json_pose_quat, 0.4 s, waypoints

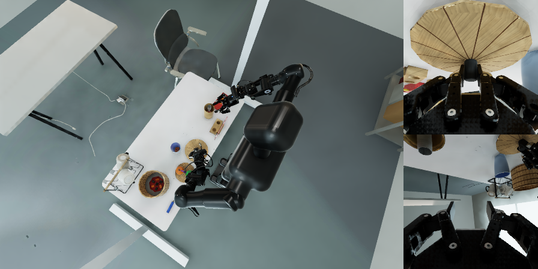R 337 -216 280, 61 61 -51, -66 74 10, 58. L 320 59 58, 48 -47 -74, 71 71 0, 24. Camera 147 261 1297, 16 -25 -95, -85 -53 0
{"right": {"position": [0.337, -0.216, 0.280], "rotation": [0.447, -0.286, 0.820, 0.215], "gripper": 0.058}, "left": {"position": [0.320, 0.059, 0.058], "rotation": [0.334, 0.357, 0.861, -0.137], "gripper": 0.024}}

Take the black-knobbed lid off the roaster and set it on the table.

{"right": {"position": [0.338, -0.216, 0.281], "rotation": [0.447, -0.285, 0.821, 0.214]}, "left": {"position": [0.320, 0.059, 0.046], "rotation": [0.335, 0.357, 0.861, -0.138], "gripper": 0.009}}
